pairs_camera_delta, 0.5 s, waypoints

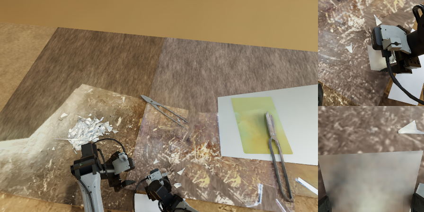R -23 381 1027, -32 -13 94, 89 -38 25, 73. L -125 271 854, 67 20 72, 33 78 -53, 94. Camera 1099, 0 -55 -84

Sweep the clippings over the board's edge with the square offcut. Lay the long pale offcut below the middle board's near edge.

R: position x=+37 y=+59 z=-42 rotation rx=-0.7 ry=+5.0 rz=+5.9 grip=-18 | L: position x=+0 y=+0 z=+0 rotation rx=+0.0 ry=+0.1 rz=+0.0 grip=+1
